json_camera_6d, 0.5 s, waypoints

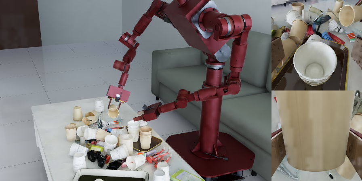R -149 118 2126, -33 94 -2, -92 -33 -22, 55. L 13 150 1886, -85 28 44, 33 -37 87, 73. Camera 955, 0 -94 -34
{"right": {"position": [-0.149, 0.118, 2.126], "rotation": [0.219, 0.055, -0.974, -0.916, -0.331, -0.225], "gripper": 0.055}, "left": {"position": [0.013, 0.150, 1.886], "rotation": [-0.407, -0.887, -0.221, 0.326, -0.367, 0.871], "gripper": 0.073}}

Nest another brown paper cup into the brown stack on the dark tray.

{"right": {"position": [-0.149, 0.118, 2.126], "rotation": [0.219, 0.055, -0.974, -0.916, -0.331, -0.225], "gripper": 0.054}, "left": {"position": [0.090, 0.050, 1.869], "rotation": [-0.435, -0.557, -0.707, 0.210, -0.827, 0.522], "gripper": 0.074}}
